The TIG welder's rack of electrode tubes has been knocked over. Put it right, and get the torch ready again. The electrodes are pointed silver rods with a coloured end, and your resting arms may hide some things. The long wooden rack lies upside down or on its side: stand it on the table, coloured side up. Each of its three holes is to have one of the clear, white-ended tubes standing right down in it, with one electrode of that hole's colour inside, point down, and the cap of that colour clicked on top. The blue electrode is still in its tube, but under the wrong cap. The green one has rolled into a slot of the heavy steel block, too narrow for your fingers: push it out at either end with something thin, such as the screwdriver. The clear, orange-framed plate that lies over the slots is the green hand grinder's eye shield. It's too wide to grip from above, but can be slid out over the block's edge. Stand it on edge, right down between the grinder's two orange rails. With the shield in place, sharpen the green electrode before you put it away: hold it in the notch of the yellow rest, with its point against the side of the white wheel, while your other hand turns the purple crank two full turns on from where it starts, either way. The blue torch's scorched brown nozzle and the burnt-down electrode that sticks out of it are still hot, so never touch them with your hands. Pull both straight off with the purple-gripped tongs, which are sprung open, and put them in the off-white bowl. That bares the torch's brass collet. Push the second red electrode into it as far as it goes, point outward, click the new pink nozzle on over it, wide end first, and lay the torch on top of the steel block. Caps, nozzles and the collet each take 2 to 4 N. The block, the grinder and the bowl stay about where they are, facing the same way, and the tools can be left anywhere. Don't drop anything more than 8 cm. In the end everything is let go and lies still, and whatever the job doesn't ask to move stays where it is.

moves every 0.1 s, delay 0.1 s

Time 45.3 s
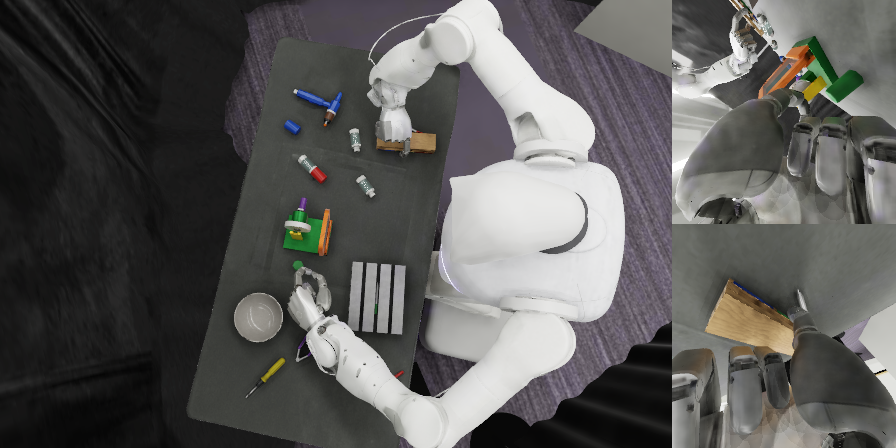C578 R548849392502600502508498600065e567730404 L480833290511547588401498514000e550774201

R500500500500500500460
R500500500500500500460
R500500500500500500460
R500500500500500500460
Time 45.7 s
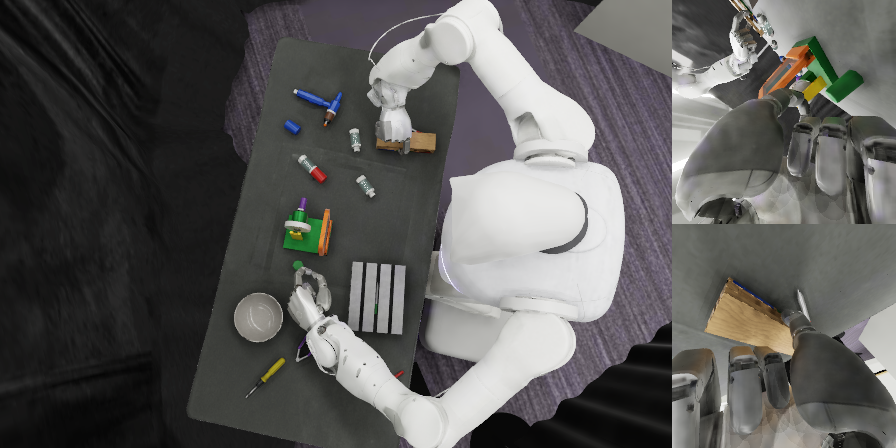C578 R548849392502600502508498600047e567730404 L480833290511547588401498514000e550774201

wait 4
R500492500 L502491501501500499540
R500484500 L503483502502500498540
R498477495499506499490 L503468503503499497540
R496474491497511498490 L506456505504498497532
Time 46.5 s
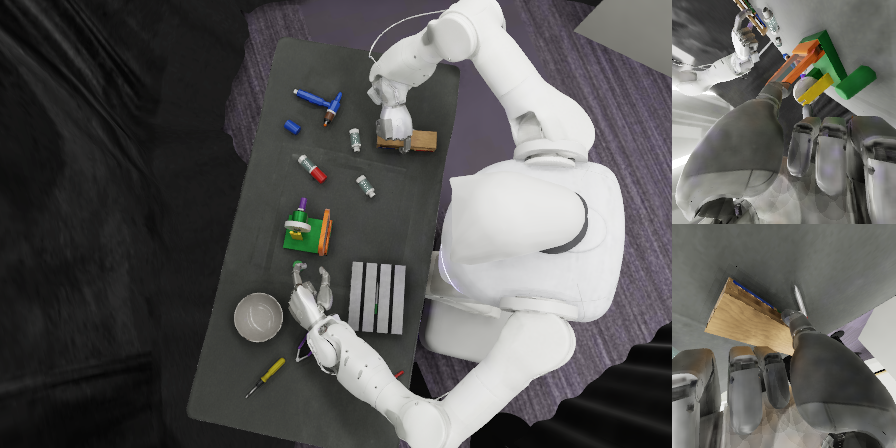C578 R548844392502600502510498599047e568726404 L482827291513545589401500514040e551772199

R494474485495518497490 L507448505505497496519
R494475480493525495490 L508444505506498495506
R493474478492527494490 L513451508509497493500
R493474478492527494490e506479493 L518459512512495491500
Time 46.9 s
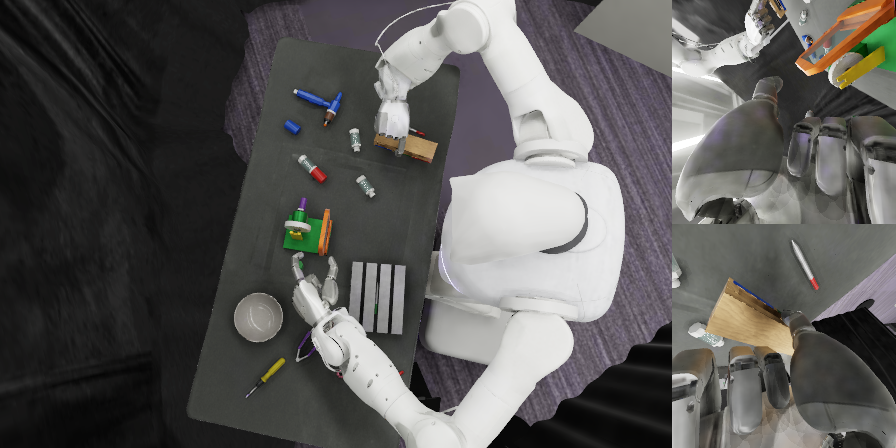C578 R546833383507599491541505591047e571717403 L486805294513535593401507511065e555765192

R492474478492527494490 L525478517517494487500
R492473477492527494490 L531493522521493483500
R493473477491528494490e537490517 L531499522519493484500
R492474477491528494490e538491516 L528500521517494486500
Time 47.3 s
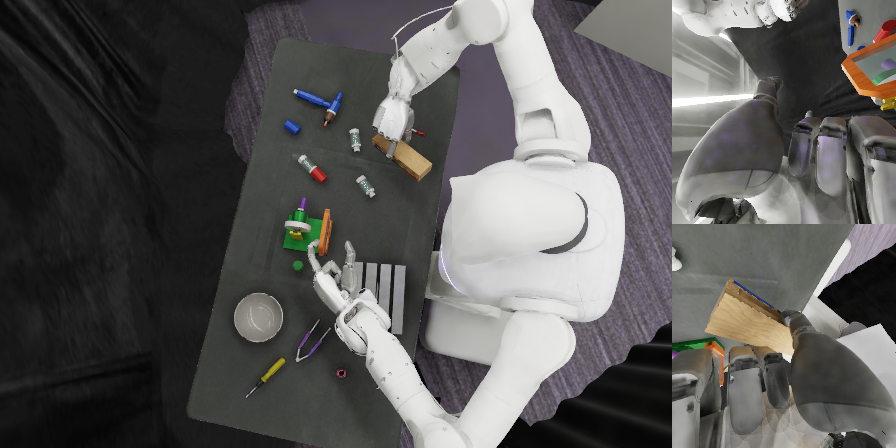C578 R543821372509596475576510565047e578710404 L497797302508507599403526505065e559767190

R491476476490528494490 L519499524512496491500
R491479476490527493490 L511499526506498496500
R489483476487525492490 L505498521503499498500
R488487475485524491490 L502498515
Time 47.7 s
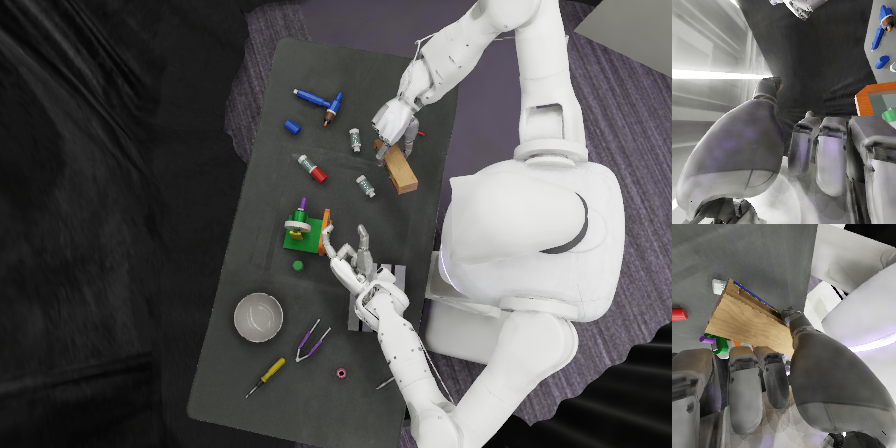C578 R538811361505590457596508526046e590707409 L504797311502492600407536505065e557774194

R488492474484523491490 L500499507
R487496474482521491490
R486499474480521491490
R486500474480520491490
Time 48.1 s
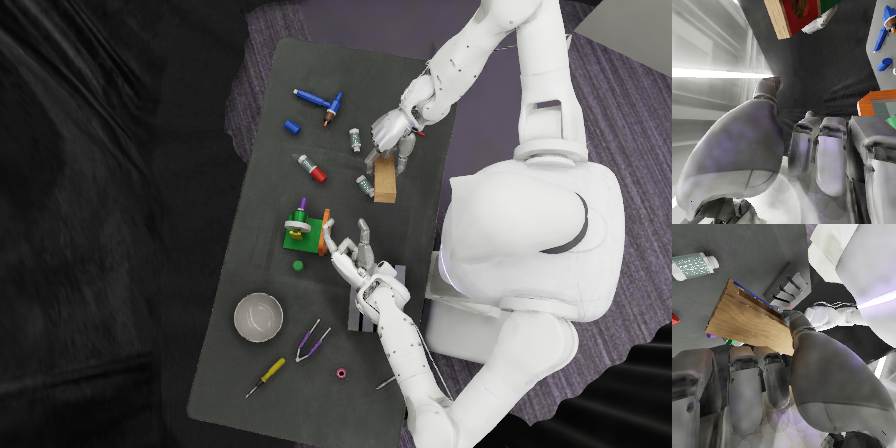C578 R532807349497575434599496491046e593715414 L504796314502491600407536505065e556775196

R485500474479519490490
R484500473478518490490
R481497472476512492490
R478495472474507494490
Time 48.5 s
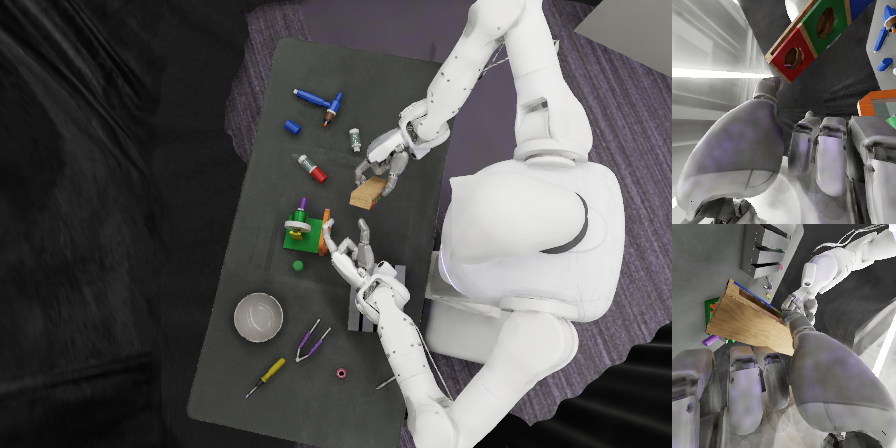C578 R523805337485550415592475469046e589729417 L504796314502491600407536505065e556775196

R479494477476499497490
R481493481479492501490
R484493486483492502490e488527495
R487494489486493501490e494527497
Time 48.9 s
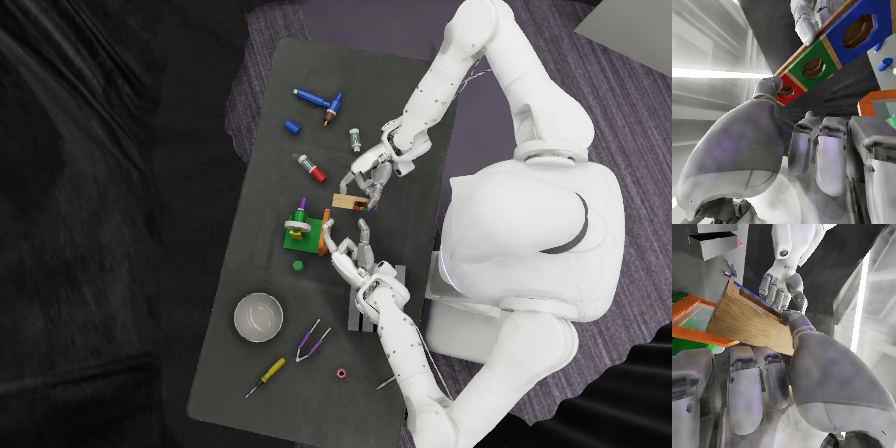C578 R514801328490519402591463483046e579740414 L504796314502491600407536505065e556775196

R491497494491495501490
R495498494494496501490
R497499497497498500490 Le503504500
Re504506502 Le503504500
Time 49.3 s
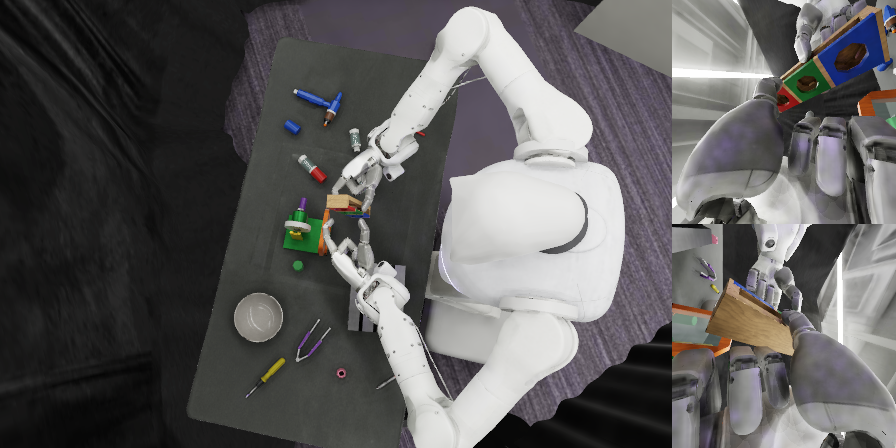C578 R511800326496506400593463494046e577747413 L504796314502491600407536505065e556775196

Re505506503
hold
hold
hold
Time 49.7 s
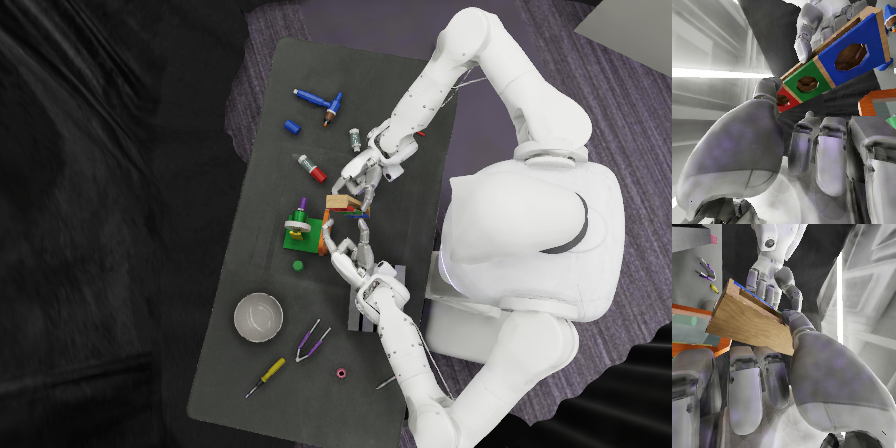C578 R510800326496506400593463494046e578748413 L504796314502491600407536505065e556776196

L501500508500501500500
L501500515501502499500
L501499519
L501498522501501499500
L501498518
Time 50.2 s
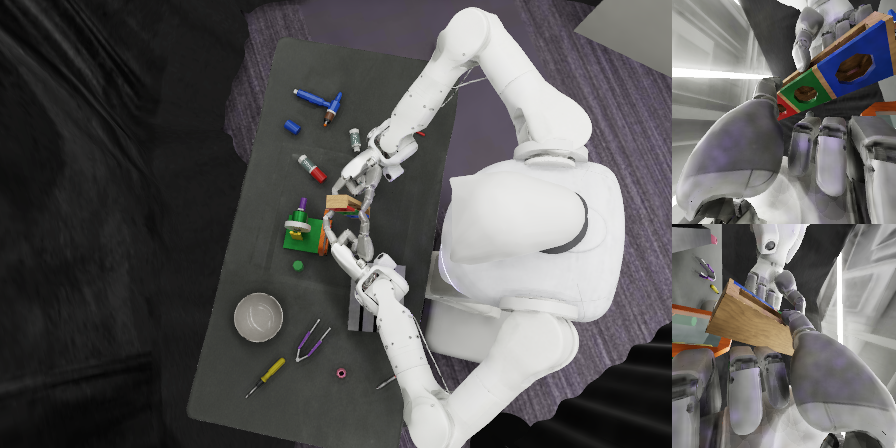C578 R510800326497506400593463495046e578748413 L505796321504490599407537507065e554778200

L501499512
L501500506
L500500501
hold
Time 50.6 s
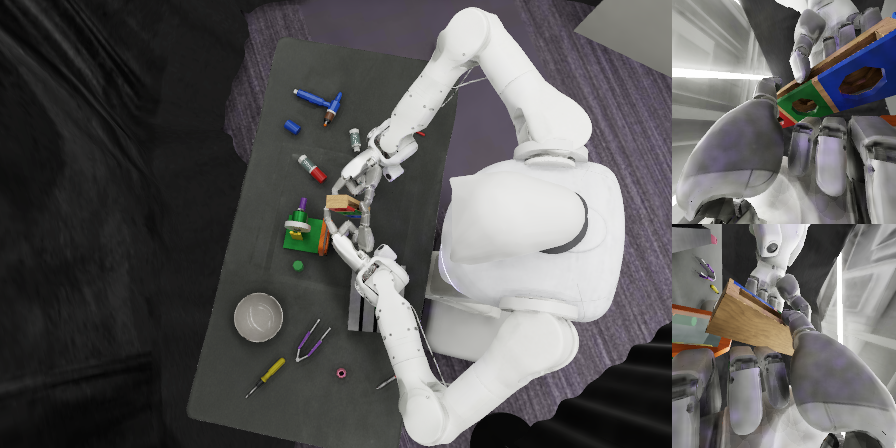C578 R510800326497506400593463495046e578748413 L505796325504489599408538508065e552780203

hold
L500500500500500500460
L500500500500500500460
L500500500500500500460
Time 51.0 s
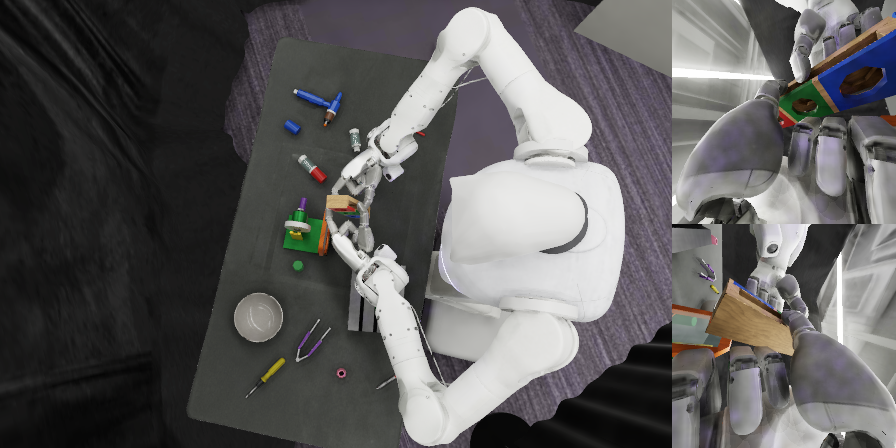C578 R510800326497506400593463495046e578748413 L505796325504489599408538508049e552780203

L500500500500500500460
L500500500500500500460
hold
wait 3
R500500500500500500530
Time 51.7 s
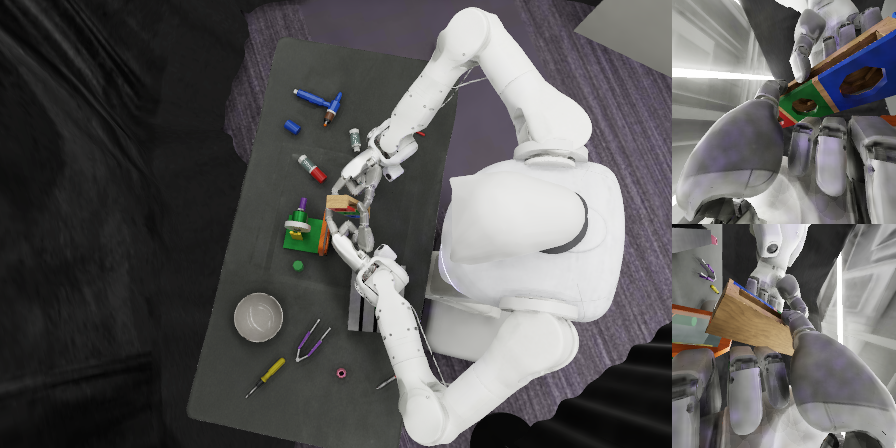C578 R510800326497506400593463495046e578748413 L505796325504489599408538508049e552780203

R500500500500500500530
R500500500500500500521
hold
hold
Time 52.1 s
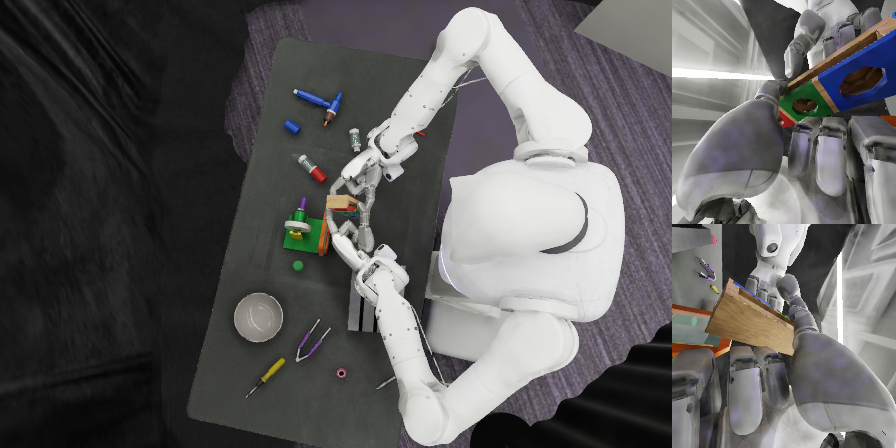C578 R510800326497506400593463495069e578748413 L505796325504489599408538508049e552780203

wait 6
R501496507
R501493515
R500489525
R500486531e531500514
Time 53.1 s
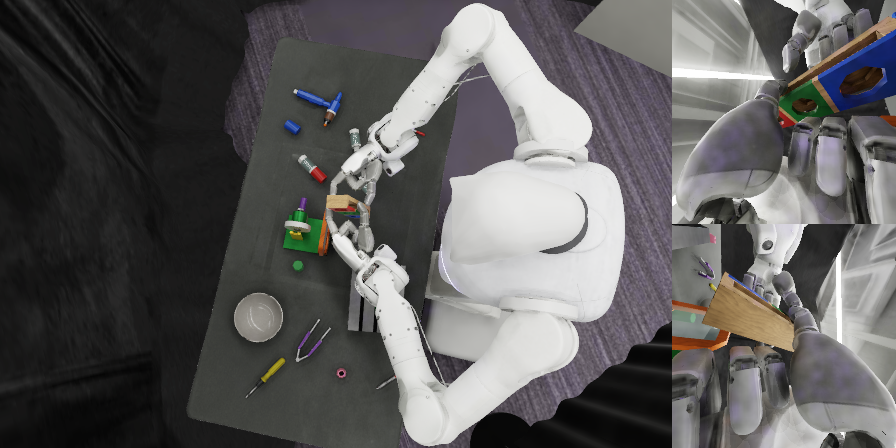C578 R511798330497506400593463495069e581747415 L505796325504489599408538508049e552780203

R495488528e526505510 L502503500498502503490
R491493524 L504506501495504506490
R481495520 L507511502491508510490
R472496520 L510515503488512513490
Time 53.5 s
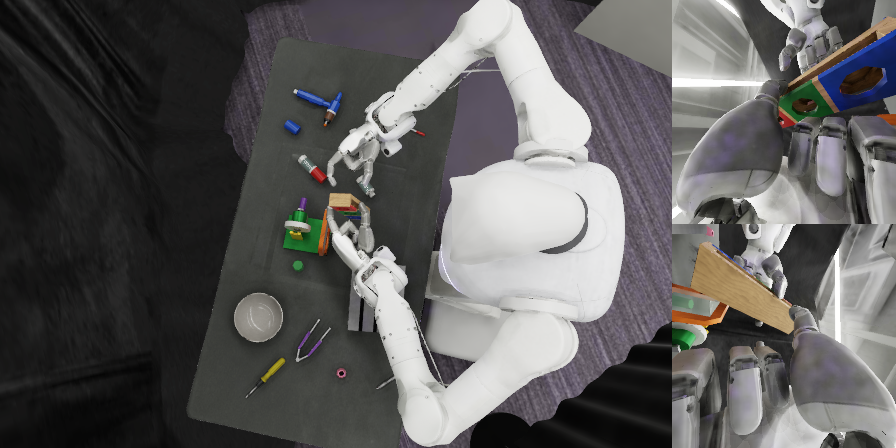C578 R507793342497506400593463495069e589747418 L507798326510496599406532511049e551778203

R473495516 L512518504485514516490
R476496514e494510497 L514520504483515518490
R483498511e498512498 L515520504483516519490
R490501508 L515520505483517519490
